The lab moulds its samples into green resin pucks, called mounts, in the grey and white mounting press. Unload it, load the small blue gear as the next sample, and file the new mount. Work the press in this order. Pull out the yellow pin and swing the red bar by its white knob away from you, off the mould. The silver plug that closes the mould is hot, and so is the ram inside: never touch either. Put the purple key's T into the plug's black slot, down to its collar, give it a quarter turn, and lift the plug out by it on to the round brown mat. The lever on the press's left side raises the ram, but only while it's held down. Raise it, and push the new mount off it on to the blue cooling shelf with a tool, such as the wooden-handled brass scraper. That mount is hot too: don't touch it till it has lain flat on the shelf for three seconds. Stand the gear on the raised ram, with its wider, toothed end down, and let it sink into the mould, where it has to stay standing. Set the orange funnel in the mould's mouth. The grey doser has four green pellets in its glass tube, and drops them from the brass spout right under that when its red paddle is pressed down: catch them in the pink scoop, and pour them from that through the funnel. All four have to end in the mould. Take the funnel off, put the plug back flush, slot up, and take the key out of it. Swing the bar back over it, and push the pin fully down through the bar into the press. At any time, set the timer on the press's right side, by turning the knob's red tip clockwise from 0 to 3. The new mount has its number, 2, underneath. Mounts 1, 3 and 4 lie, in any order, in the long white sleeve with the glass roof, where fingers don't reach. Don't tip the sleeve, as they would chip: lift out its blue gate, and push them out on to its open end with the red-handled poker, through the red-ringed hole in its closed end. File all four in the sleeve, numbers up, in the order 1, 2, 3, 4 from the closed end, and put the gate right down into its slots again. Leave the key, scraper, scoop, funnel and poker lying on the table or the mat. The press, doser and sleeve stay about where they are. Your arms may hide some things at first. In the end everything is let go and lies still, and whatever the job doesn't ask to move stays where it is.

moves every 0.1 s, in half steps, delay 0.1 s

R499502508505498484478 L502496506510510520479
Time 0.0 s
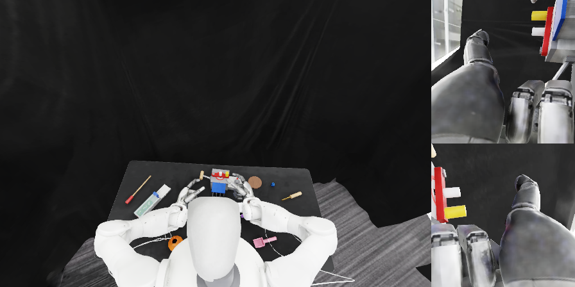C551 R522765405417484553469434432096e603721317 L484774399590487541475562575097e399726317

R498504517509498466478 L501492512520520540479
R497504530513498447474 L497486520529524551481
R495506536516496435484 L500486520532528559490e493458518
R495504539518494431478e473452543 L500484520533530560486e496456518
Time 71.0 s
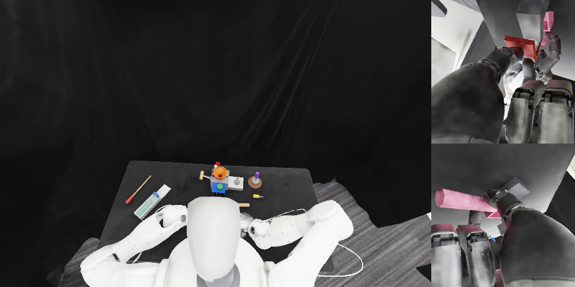C551 R520794347450586493523506403013e606697323 L501773344551583479565479573007e393738293

L502504499
L502506499
L500508500
L500508500
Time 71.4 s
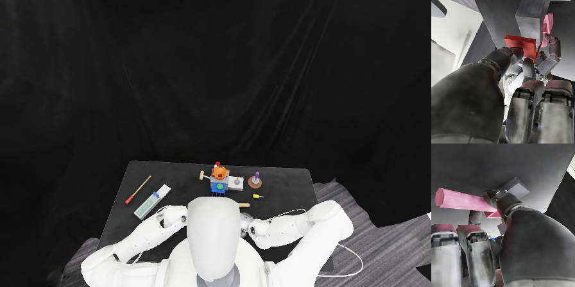C551 R520794347450586493523506403013e606697323 L501774344551583479565479573007e393738293

L500506500
L500506500
L500506500
L499506498e496492505
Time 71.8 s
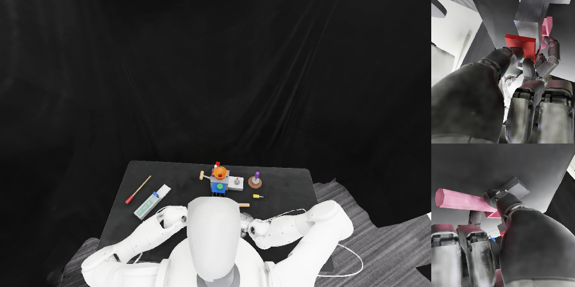C551 R520794347450586493523506403013e606697323 L501775344551583479565479573007e393738293

L499506498e496492505
L498506501
L498506501
L498506501
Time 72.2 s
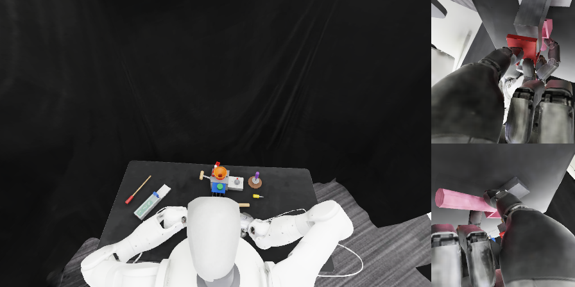C551 R520794347450586493523506403013e606697323 L501776343551583479565479573007e393738293

L500508500
L500508500
L500506500
L500500500
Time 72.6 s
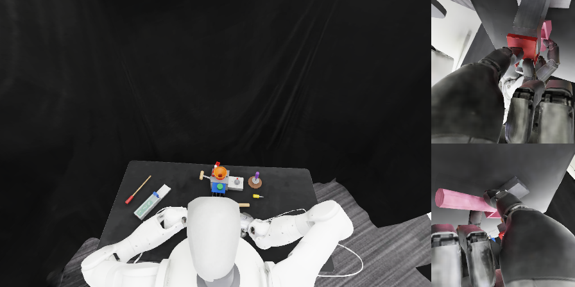C551 R520794347450586493523506403013e606697323 L501777344552583479565478573007e393738293

hold
hold
hold
hold
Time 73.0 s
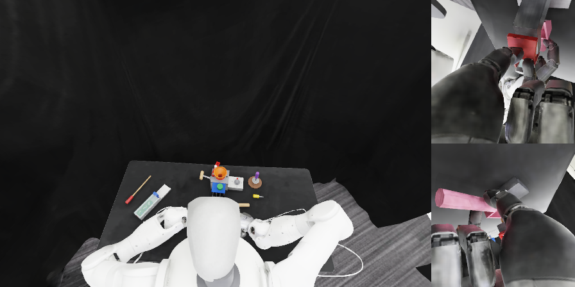C551 R520794347450586493523506403013e606697323 L501777344551583479565479573007e393738294

L500482500
L500462500
R518500504 L500450500
R537498509501500502490 L500444500
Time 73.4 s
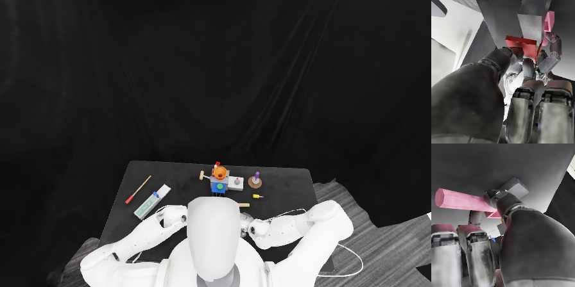C551 R520794347450586493523506403013e606696322 L501772343551583479565479573007e392737294

R544498512 L497448522498494501507
R543498510 L493454543495488504507
R543498507502502499490 L488466577489476508510
R544498509 L485478602485468514507
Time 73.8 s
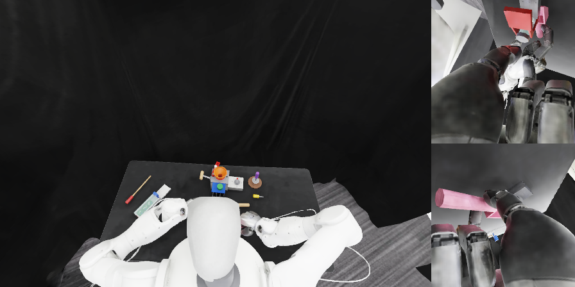C551 R530794349449586495522507403013e611694316 L499761353550584480557485581014e394735299

R533484520 L485482609484466515509e530496560
R521470531501502502490 L487482611484466515506e534492565
R506456548 L485480612485466517508
R497448562 L487480611485466514506
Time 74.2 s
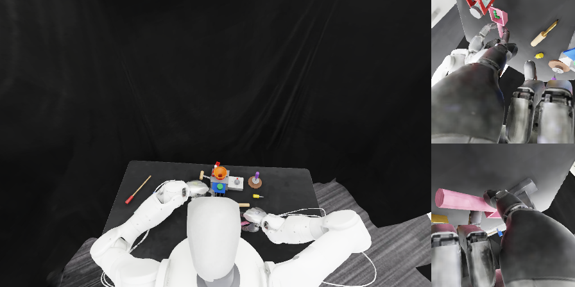C551 R535789354449586496522508403013e614691312 L496759374544588481538501593023e400735310

R493446570 L487480611485466514509
R492450572 L488480610484466515507e547464572
R492454572 L488480610484468515500e547448575
R491456574500502500490 L485478612487466515500
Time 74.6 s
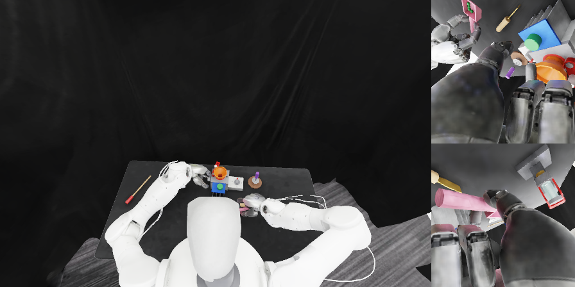C551 R534778369449586496521508403013e612687314 L492756398539590481512516598032e410731323

R491460577 L495486562493482508500
R491464577 L505494514e500476513
R491470580 Le486476505
R491472580500502500490 L498496501
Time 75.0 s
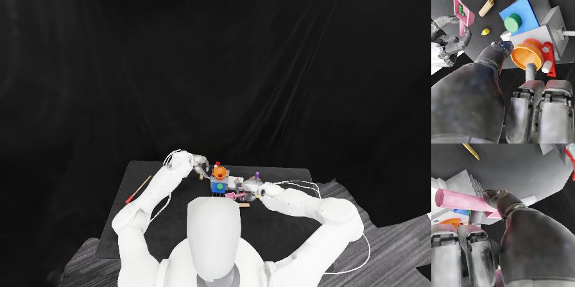C551 R533770387449586497520508402013e607685320 L490754409536591481500520598032e416725331

R489478581
R489482581
R488488580 Le489478506
R488494580 Le486474505
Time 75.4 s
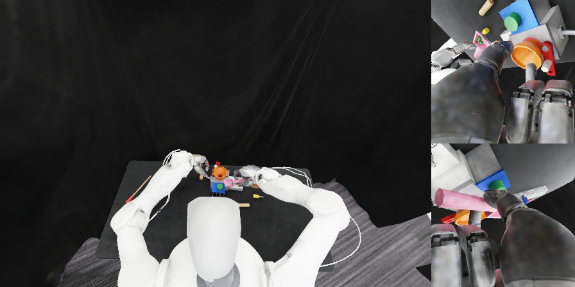C551 R531765407449586497519508402013e598686329 L491754409536591481500521598032e415723331

R489500574498502501490 L497498502
R489504571
R490512560
R490518553
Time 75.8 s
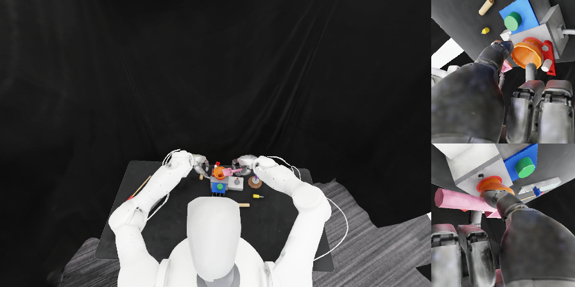C551 R529766422448586498518508402013e588692336 L490754409536591481500520598032e414721332

R493512528 Le491480504
R494504505 Le492482503
hold
hold
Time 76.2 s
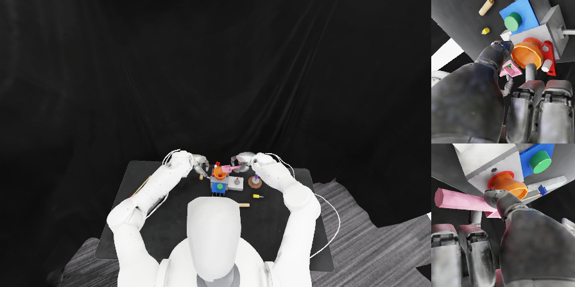C551 R529767426448586498518508402013e583695338 L490753409536591481500520598032e413719332

hold
hold
hold
hold
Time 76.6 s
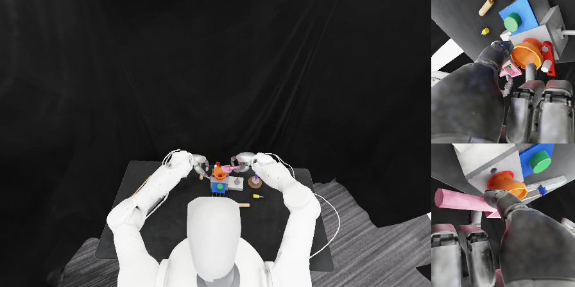C551 R528767426448586497518508402013e583695338 L490754409536591481500520598032e413719332

hold
hold
R499494498502502486490
R497490500505502474490
R497488502507502472490
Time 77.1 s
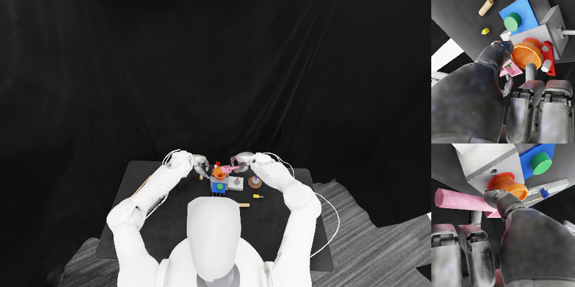C551 R528767426454589499518508402013e582693338 L490753409536591481500520598032e413719332

R497490500507502472490
R499488498507500472490
R497488500507500472490
R497490500505500471490
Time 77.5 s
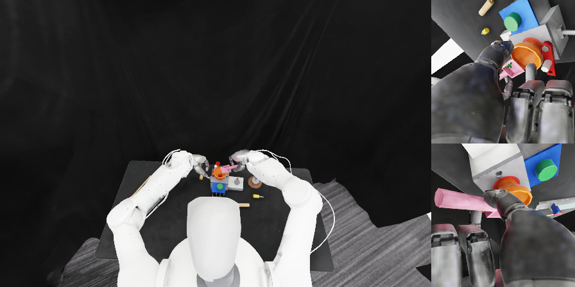C551 R528764426476597504519509402013e579684339 L490753409536591481500520598032e413719332

R494490499505500471490
R494490499507500472490
R494490499507500472490
R494490499507500472490
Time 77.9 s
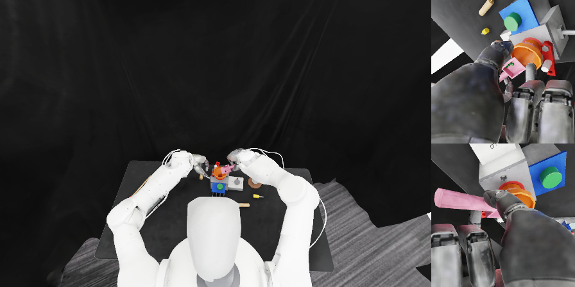C551 R527763425498600508520508402013e574678340 L490753409536591481500520598032e413719332

R492490499507498472490
R492492499508498471490
R489492498508500471490
R489492498507500472490
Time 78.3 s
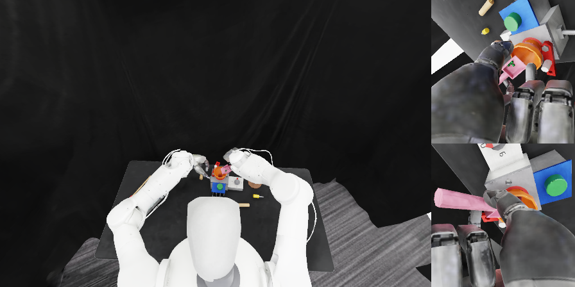C551 R525761425519597513522509403013e566675340 L490753409536591481500520598032e413719332

R489492498505500471490
R488494497505500471490
R488494497507500472490
R494496499505500484490
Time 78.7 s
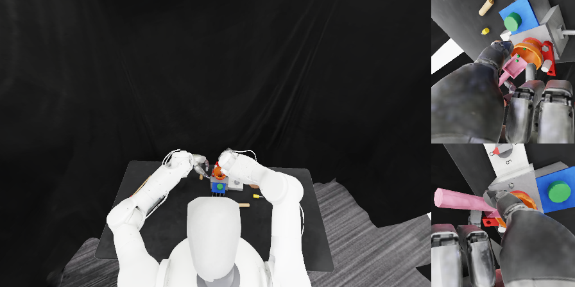C551 R523760424539591517524508403013e559673341 L490753409536591481500520598032e413719332

hold
hold
hold
hold
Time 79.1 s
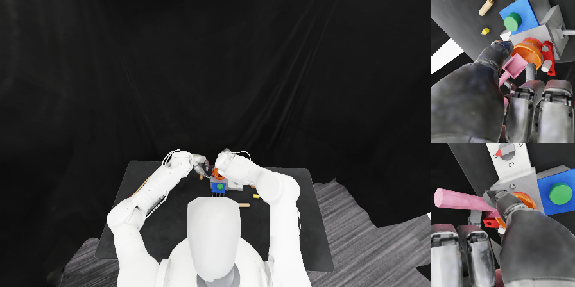C551 R522760424540590518524508403013e556673341 L490753409536591481500520598032e413719332

hold
hold
hold
hold
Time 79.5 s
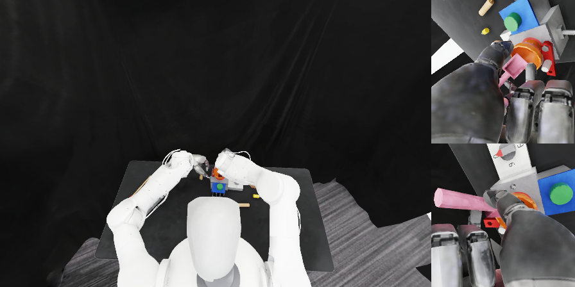C551 R523759424541590518524508403013e556673341 L490753409536591481500520598032e413719332

hold
hold
hold
hold
R510492503493498528490 L504502502501502504512
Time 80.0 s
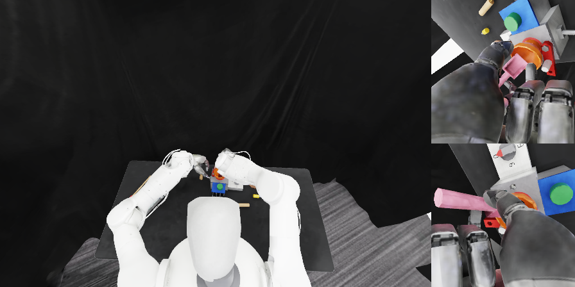C551 R523759424541590518524508403013e558673341 L490753409536591481500520598032e413719332

R522482506490498556490 L506504505503506508512
R539478488492500549490 L513508507508512517518
R542484466494500535490 L518512511511516524513
R548496448495500529490 L524512512513520527515e529464525
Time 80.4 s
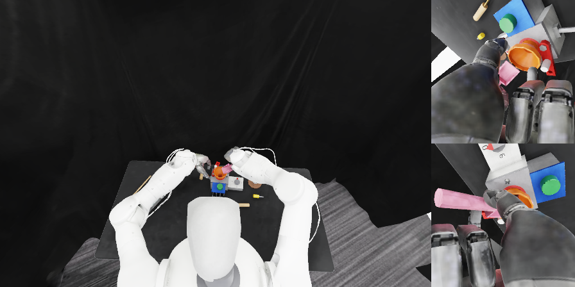C551 R528756422511599513523510403013e573671338 L492755411527595483504516599051e416717335

R557510439493500528490 L523514513515520529510e529460525
R565528427492500529490 L522512516516520528513
R573538417491500532490 L524512515513520527509
R573550417493500533490 L524512515515520529513
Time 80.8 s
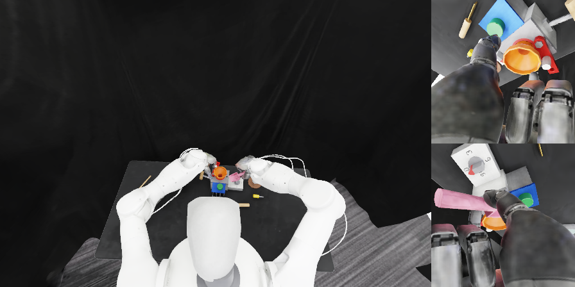C551 R542761405487599506521509403013e595673326 L497758414501600492518507598070e424710340

R571560421494500532490 L524512515515520529509
R567570423492500529490 L524514512513520527513
R564576426492500529490 L524514512515520529509e545464516
R561582428493502528490 L523512513515520529509e548464514
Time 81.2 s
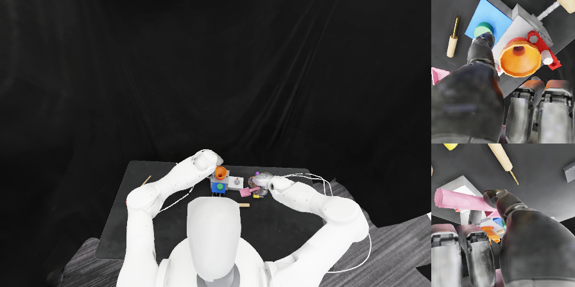C551 R555774391467594502520509402013e609681316 L501761417482598503530503595084e433706343

R558586431494502525490 L524510515513518527505
R549586442494500522490 L523512513514518525500
R542584453496500518490 L521510511513518523500
R521562474497500510490 L510506507507510512500
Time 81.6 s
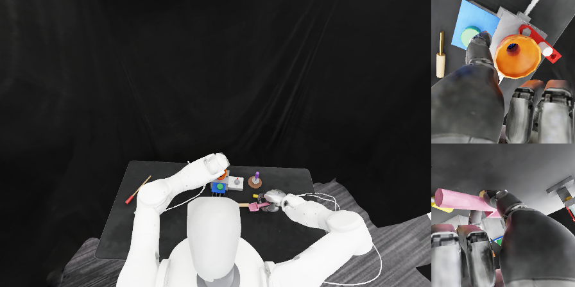C551 R566792377451587498518508402013e615692311 L506764420464592516542500591090e442701345

R504542492 L506500501
R497522502
R499514498
R500506500500500500520
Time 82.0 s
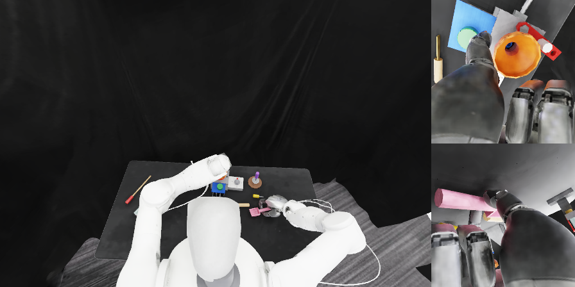C551 R568800375449586497518507402013e613698313 L507764420462591519545500589090e444700345

R500500500500500500520
R498498501501500502515
hold
hold
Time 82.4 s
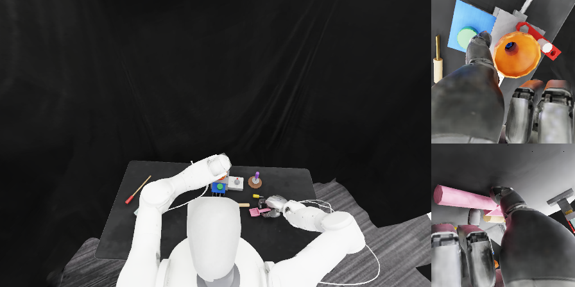C551 R567800375449586497518508402028e613698313 L507764420462591519545500589090e444701345

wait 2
R506470501 L503520508
R510440500500500497500 L509540516
R501430534506500478500 L506538511
R488430567511498459500 L498528507
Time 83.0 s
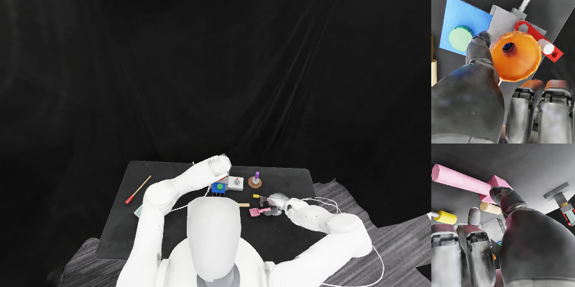C551 R568790378455589499518508402028e614691311 L508770422462590519545500589090e447703345

R480432586514496449500 L495518504
R478436593515496443500 L497512500
R474442598515494438500 L498506501500500500471
R475448599515494438500 L498502501500500500471
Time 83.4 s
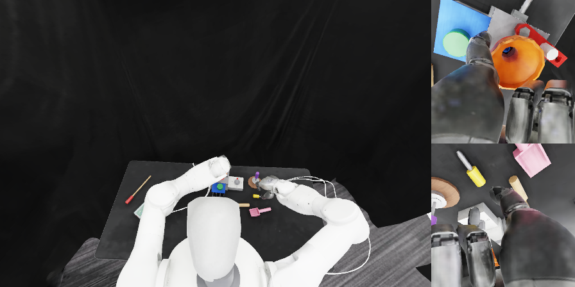C551 R565778395490599507524509403028e607680318 L507772423462590519545500589082e448704345

R475458592515494443505 L503500500500500500490
R476468584513494447505 L501500502500500500492
R476480584513496447500 L501488502500500500492
R476488587513496447500 L503476500500500500492
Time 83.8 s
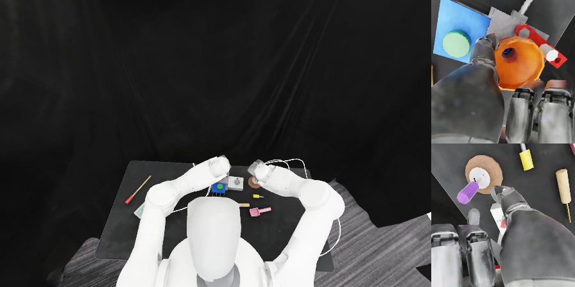C551 R561770415531593517531508405031e589674332 L507772423461590519545500589074e448704345

R482496546507496470500 L502472499
R492500509502498493500 L499474498
L499460498
L500448500
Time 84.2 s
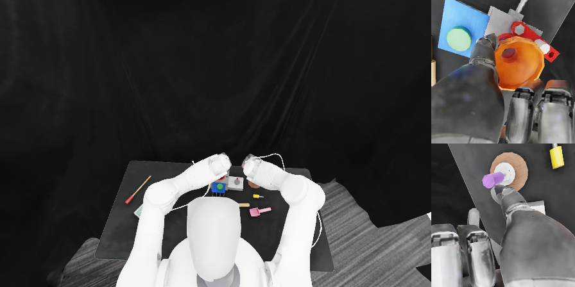C551 R558769423547585522533506406032e577675338 L507765423461590519545501589074e447701345

L501468502
L500492500
hold
hold
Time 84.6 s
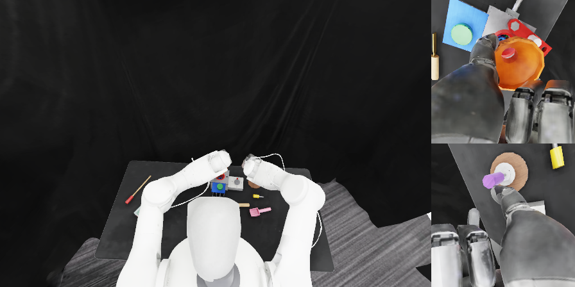C551 R558769423547585522533506406032e577676338 L507760423461590519545500589074e441698345

R516522495502500493500 L458494492496496488490
R533542490503500485500 L417488483493494475490
R528546491502500489500 L390494481492488463490
R518538497501500494500 L388504472489484456490
R509526498 L386524463484480447490
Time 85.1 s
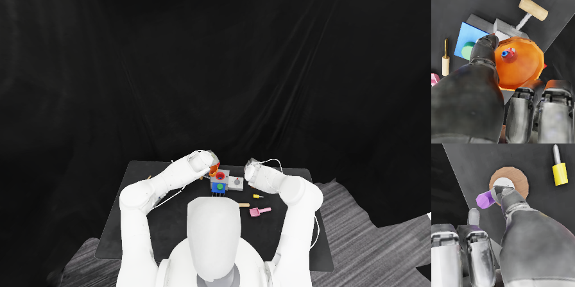C551 R564778422553581524534505406032e577679339 L487759418485598511538496593074e420701339

R503516500 L392538457484478439490
R501506502500500500474 L412560454483478435490e399540416
R500502500500500500474 L434576450481478432490e426544423
R500500500500500500493 L467594447480478435490
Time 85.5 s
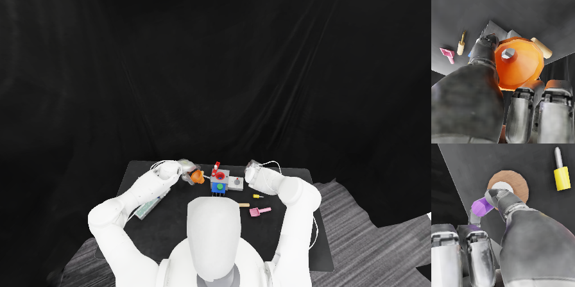C551 R565780422553581524534505406016e576681340 L470771408533595499520494598074e399711324

R500500500500500500494 L492606450483478438490
R500500500500500500494 L518598461486484453490
L532586473490488467490
L526560485497494482490
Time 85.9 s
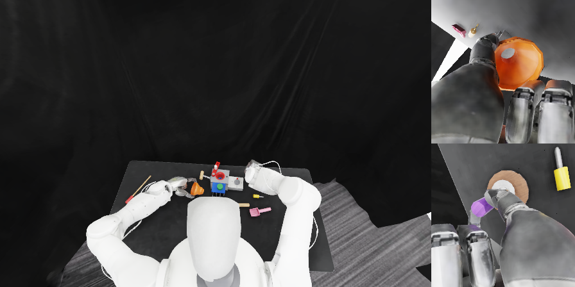C551 R565780422553581524534505406016e576681340 L471789400562578496507499600074e396721317

L508542494
L500522500
L500514500
L500506503500500500520
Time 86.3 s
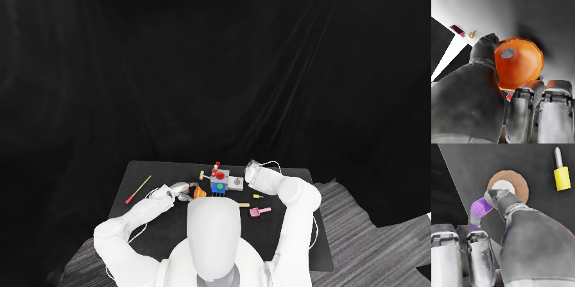C551 R565780422553581524534505406016e576681340 L473797399566575497505500600074e399727317

L500502500500500500520
L500500500500500500512
hold
hold
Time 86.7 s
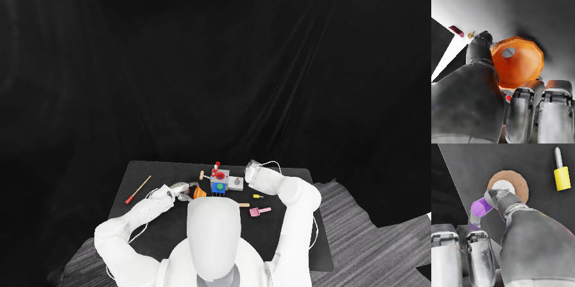C551 R565780422553581524534505406016e577681339 L473798399566575497505500600088e399727317

hold
R500476500 L497476500
R500452500 L492452499
R491442502500492500490 L492446509501500502492
R480444500500486500490 L497448512502500503492
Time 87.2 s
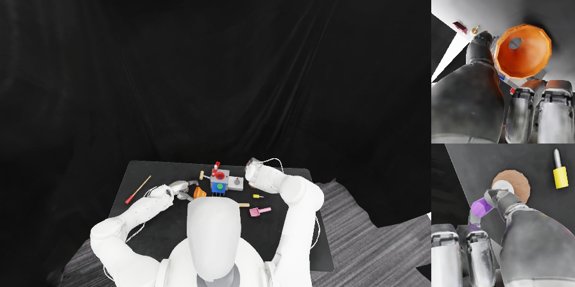C551 R563772422553581525536505407016e577676338 L472790400566575496505500600086e397723317

R451448502500466500490 L507444525506500508488
R426452501500446500490 L509444536507500512492
R418456502500440500490 L515436546509502516488
R417460503498440501490 L518432554510502520492
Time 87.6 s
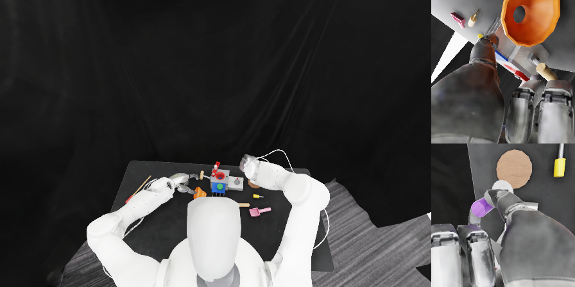C551 R550761422541581542566505425016e577668335 L474778407559581500506496600068e397718320

R416466502498438501490 L523432560513502523489
R416470502501438502490 L524436565513500523493
R414474503501440502490 L526440571514500525489
R414478503498440501490 L527446572515502526492
